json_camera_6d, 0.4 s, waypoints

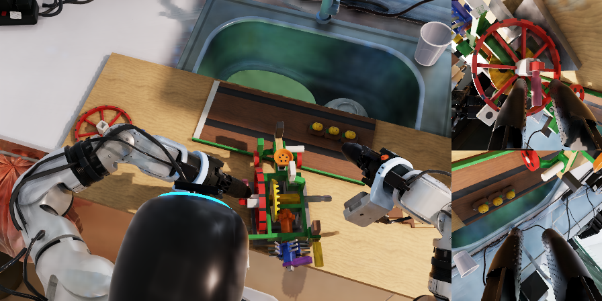R 207 2 805, -38 -38 85, -79 -34 -51, 21. L 24 65 820, 74 33 58, -52 -25 81, 23. Camera 860, 0 -47 -88
{"right": {"position": [0.207, 0.002, 0.805], "rotation": [-0.483, 0.859, 0.170, -0.791, -0.345, -0.505], "gripper": 0.021}, "left": {"position": [0.024, 0.065, 0.820], "rotation": [-0.418, 0.908, 0.012, -0.522, -0.251, 0.815], "gripper": 0.023}}

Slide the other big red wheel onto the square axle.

{"right": {"position": [0.207, 0.002, 0.805], "rotation": [-0.483, 0.859, 0.170, -0.791, -0.344, -0.507], "gripper": 0.020}, "left": {"position": [-0.006, 0.049, 0.807], "rotation": [-0.385, 0.923, 0.006, -0.565, -0.241, 0.789], "gripper": 0.023}}
